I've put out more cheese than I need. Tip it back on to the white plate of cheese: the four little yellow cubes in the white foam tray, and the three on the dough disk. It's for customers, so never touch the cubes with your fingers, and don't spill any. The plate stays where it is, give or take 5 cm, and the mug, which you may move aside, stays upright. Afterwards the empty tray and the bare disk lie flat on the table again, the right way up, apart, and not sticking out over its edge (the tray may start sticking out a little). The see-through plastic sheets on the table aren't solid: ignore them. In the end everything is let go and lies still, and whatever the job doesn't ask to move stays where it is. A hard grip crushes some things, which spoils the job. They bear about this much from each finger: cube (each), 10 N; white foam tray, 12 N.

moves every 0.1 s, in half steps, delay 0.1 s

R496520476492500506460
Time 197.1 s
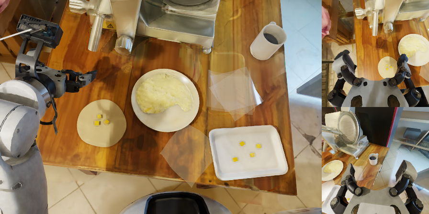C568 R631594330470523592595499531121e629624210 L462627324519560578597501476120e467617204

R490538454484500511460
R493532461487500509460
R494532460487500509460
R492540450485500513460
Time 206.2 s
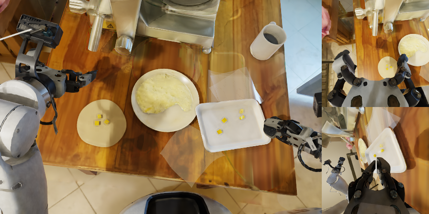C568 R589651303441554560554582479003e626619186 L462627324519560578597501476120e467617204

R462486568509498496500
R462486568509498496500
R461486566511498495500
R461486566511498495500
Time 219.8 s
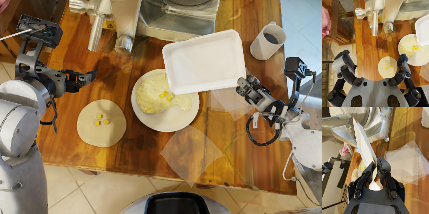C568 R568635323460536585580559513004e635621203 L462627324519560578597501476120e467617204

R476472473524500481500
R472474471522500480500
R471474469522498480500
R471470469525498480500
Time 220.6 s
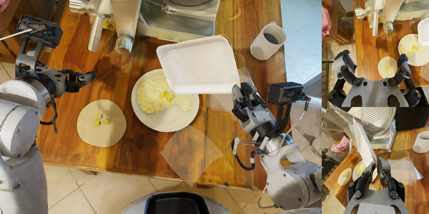C568 R559623312468514594593524528004e638620200 L462627324519560578597501476120e467617204

R490496492
hold
hold
hold
R519506496491500508500 L503506493500508507460
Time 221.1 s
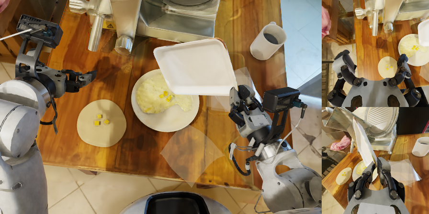C568 R558622311468513594593523529004e638619198 L462627324519560578597501476120e467617203

R538512491481500515500 L505512489500514514460
R558518489475502520500 L507520483499520523460
R564522487471500525500 L512522479501524526460
R569528484471500525500 L513524476500526529460
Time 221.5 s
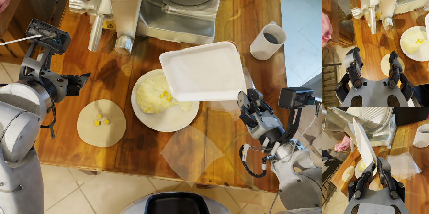C568 R567627309464525590588542523004e642616193 L463629321520562576592515464064e464616200

R570530481471502525500 L512526475499526527460
R566536479470502523500 L513524476499528527472
R564538480470500523500 L513526476499526527485
R541524489482500513500 L510516486499516516500e460474481
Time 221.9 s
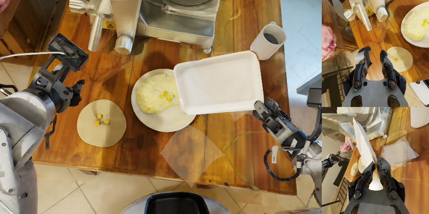C568 R579634305458536583578562512004e647610185 L465634317520566572579533448021e458612196

R541526486484502511500e502484472 L510516486499516516500e452468480
R546536478476500521500e502480467 L508520480500522524500
R540530484483502514500 L509518482499516516500
R540534484482502513500 L510516483499516516500e462468487
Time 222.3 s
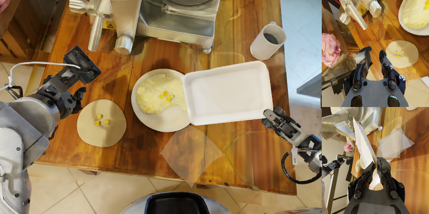C568 R587639302455542579571570503004e649606180 L466637314521568570568541440021e451607193

R541542474475500520500 L510518483500522522500e448458488
R539534483482502513500 L509518484500518517500
R537534479482500513500 L509518482499516516500
R537542469475500520500 L511520480500520522500
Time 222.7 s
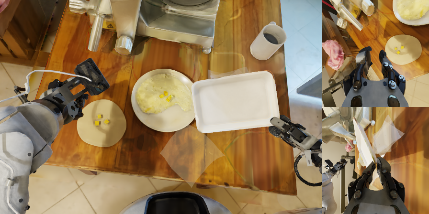C568 R592645297448546572561579493004e650604178 L467639312520570568554550433021e444601191

R536538478480502514500 L510516483500516517500e462462497
R532538476480500514500 L512518482499518516500e455456502
R533544467476498521500 L511520480499522523500
R532538476482500513500 L510518483499516516500
